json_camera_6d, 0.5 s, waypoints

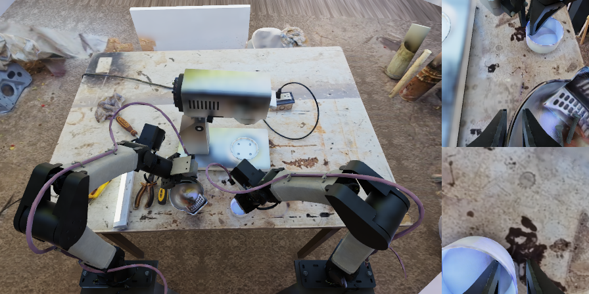R 85 177 881, -16 32 93, 81 -50 31, 20. L -89 102 831, 75 38 54, -6 85 -52, 12. Camera 856, -2 -55 -84
{"right": {"position": [0.085, 0.177, 0.881], "rotation": [-0.570, -0.802, 0.177, 0.805, -0.503, 0.315], "gripper": 0.020}, "left": {"position": [-0.089, 0.102, 0.831], "rotation": [0.653, -0.356, -0.668, -0.061, 0.855, -0.515], "gripper": 0.012}}

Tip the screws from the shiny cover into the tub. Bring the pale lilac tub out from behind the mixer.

{"right": {"position": [0.085, 0.175, 0.883], "rotation": [-0.567, -0.806, 0.170, 0.808, -0.505, 0.303], "gripper": 0.036}, "left": {"position": [-0.089, 0.102, 0.831], "rotation": [0.652, -0.355, -0.670, -0.062, 0.855, -0.514], "gripper": 0.000}}
